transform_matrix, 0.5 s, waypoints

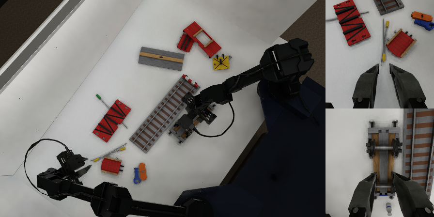R 212 -14 60, 2 17 -99, 99 -12 0, 32. L 451 409 49, -23 -55 -80, -91 40 -1, 23. Camera 177 251 1280, 13 -17 -98, -80 -60 0
right matrix: 0.115 0.993 0.020 0.212 0.978 -0.116 0.171 -0.014 0.172 0.000 -0.985 0.060; gripper: 0.032
left matrix: -0.330 -0.915 -0.233 0.451 -0.734 0.404 -0.546 0.409 0.593 -0.009 -0.805 0.049; gripper: 0.023

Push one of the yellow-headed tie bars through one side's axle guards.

right matrix: 0.114 0.993 0.020 0.212 0.979 -0.116 0.171 -0.014 0.172 0.000 -0.985 0.060; gripper: 0.031
left matrix: -0.325 -0.913 -0.246 0.441 -0.725 0.408 -0.555 0.388 0.607 -0.002 -0.794 0.023; gripper: 0.024
